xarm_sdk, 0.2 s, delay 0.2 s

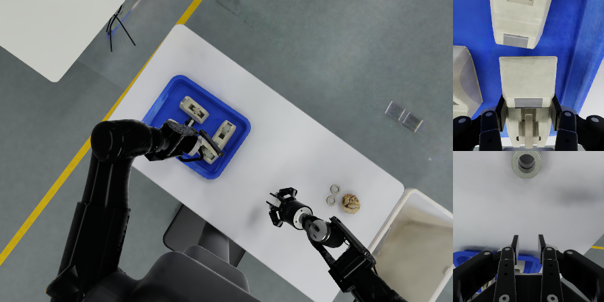R 280 -65 128, -6 42 -91, -99 -14 0, 29. L 287 351 71, -1 32 -95, -100 2 1, 50. Camera 306 148 1003, 3 2 -100, 56 -83 0
right.set_servo_cartesian([279.5, -65.1, 128.0, 179.9, 25.1, -81.7])
right.set_gripper_position(282)
left.set_servo_cartesian([287.0, 351.3, 71.4, 179.1, 18.8, -91.3])
left.set_gripper_position(483)

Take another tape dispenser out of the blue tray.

right.set_servo_cartesian([279.7, -65.0, 128.1, 179.9, 25.1, -81.8])
right.set_gripper_position(287)
left.set_servo_cartesian([287.5, 342.6, 129.7, 179.4, 19.7, -97.8])
left.set_gripper_position(69)
